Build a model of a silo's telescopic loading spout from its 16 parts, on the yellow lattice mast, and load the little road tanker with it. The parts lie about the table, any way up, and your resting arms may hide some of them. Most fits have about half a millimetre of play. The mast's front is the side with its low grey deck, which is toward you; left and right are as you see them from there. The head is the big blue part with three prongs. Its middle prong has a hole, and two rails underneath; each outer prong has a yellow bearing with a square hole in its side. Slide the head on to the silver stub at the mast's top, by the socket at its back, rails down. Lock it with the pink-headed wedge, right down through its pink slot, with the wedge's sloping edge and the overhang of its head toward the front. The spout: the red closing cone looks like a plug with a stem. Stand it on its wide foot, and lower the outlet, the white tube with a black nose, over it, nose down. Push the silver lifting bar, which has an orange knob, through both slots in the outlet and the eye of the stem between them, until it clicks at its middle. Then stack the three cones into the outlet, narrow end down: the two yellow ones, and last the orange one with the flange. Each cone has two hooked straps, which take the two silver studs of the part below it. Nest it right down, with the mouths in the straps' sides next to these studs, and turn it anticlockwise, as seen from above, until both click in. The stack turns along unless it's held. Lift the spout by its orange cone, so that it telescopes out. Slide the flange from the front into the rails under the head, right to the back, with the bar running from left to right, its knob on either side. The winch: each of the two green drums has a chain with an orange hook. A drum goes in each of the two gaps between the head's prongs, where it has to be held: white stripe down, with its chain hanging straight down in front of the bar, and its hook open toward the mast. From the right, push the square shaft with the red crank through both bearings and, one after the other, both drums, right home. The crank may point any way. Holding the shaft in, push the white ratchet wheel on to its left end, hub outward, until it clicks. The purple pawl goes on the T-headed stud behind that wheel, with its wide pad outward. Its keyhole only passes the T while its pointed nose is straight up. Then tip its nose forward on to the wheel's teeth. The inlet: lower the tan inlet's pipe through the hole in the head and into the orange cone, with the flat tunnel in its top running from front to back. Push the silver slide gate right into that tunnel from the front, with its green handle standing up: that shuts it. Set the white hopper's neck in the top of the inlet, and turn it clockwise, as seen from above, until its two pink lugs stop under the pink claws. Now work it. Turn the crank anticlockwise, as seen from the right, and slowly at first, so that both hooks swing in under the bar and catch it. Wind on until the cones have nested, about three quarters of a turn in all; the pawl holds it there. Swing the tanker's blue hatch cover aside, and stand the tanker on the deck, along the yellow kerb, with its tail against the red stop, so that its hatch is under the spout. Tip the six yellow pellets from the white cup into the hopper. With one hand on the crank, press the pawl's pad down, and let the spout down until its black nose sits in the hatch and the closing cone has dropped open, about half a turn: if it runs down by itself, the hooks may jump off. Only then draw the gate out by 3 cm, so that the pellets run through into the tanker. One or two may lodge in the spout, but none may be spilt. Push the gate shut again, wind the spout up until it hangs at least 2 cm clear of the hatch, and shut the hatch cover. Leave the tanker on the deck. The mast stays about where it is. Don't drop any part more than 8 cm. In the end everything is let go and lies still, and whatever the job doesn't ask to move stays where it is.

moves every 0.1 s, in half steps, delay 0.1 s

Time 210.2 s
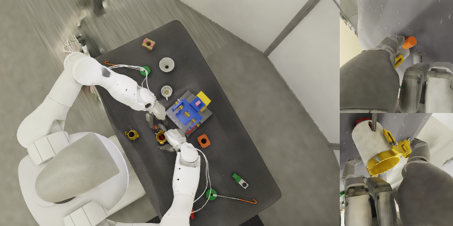C582 R488809262453588502497500400090e503728173 L482819279484581444591534523031e415715324

R533442500 L509452534
R533442500 L510452533
R519466500 L504472519
R506490502 L501492506
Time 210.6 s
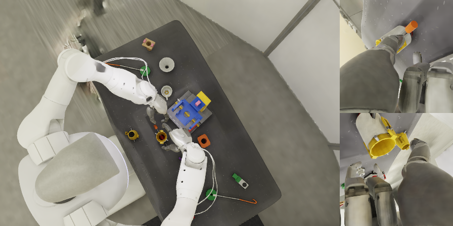C582 R494799262453588502497500400090e503723171 L484810285484581444591534523031e412710325

hold
hold
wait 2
R487502501500502500490
R477504502500504500490
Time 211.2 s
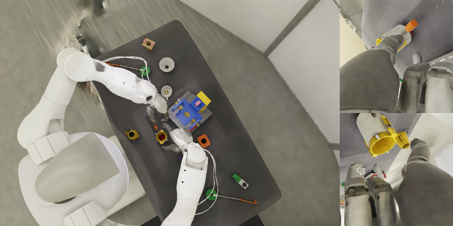C582 R494798262453588502496500400089e503723171 L484810285484581444591534523031e411710325

R475504503500504500495
R475502503
R475502503500502500500
R473502504500504500500
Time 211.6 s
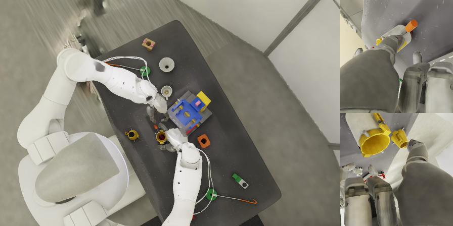C582 R488799262453588502495500400082e503723170 L484810285484581444591534523031e411710325

R473504504
R482502502
R483502501502504501489
R477502502502504501489e500508488
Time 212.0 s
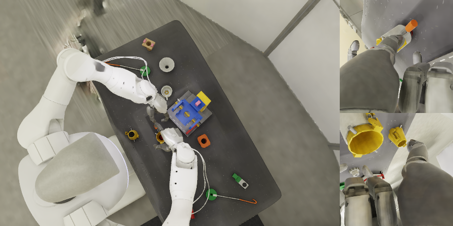C582 R483800263452588503493500400079e503723169 L484810285484581444591534523031e411710325

R475500503
R473500501500504500500
R472502503
R473500504500504500500
